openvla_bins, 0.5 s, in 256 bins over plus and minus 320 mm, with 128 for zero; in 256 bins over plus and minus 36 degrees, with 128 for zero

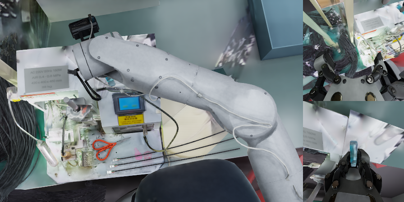R -124 -90 1016, -9 1 100, 93 -37 9, 20. L -436 76 929, 18 -68 71, 98 21 -5, 121. Camera 1286, 0 -19 -98

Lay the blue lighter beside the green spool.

128 128 128 129 129 128 0 128 128 128 128 128 128 255
